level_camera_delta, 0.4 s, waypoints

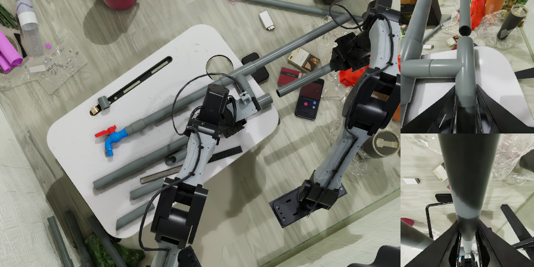R 404 1270 380, -26 95 -15, 46 -1 -89, 26. L 125 1269 238, 59 75 31, 46 1 -89, 33. Camera 1285, 0 99 14, 100 0 0

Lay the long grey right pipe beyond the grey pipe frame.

R499498504501499500474 L499498501500500500495
